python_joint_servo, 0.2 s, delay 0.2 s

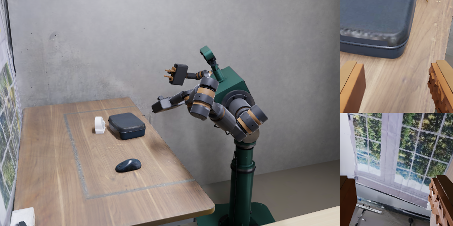R joints 110 -62 124 140 88 -43 -127, 416 -479 248, 82 52 23, 28 -3 -96, 32. L joints -77 54 37 -139 -38 24 -91, 497 94 197, 47 -71 -53, -83 -56 1, 27. Base. Camera 560 1811 807, -7 -94 -34, -100 7 0
right.servo_j([1.926, -1.074, 2.160, 2.441, 1.543, -0.747, -2.214])
right.gripper.move(0.032)
left.servo_j([-1.350, 0.946, 0.645, -2.427, -0.664, 0.413, -1.593])
left.gripper.move(0.027)
base.move(0.000, 0.000, 0.000)

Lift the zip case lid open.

right.gripper.move(0.030)
left.gripper.move(0.026)
base.move(0.017, 0.009, -0.017)
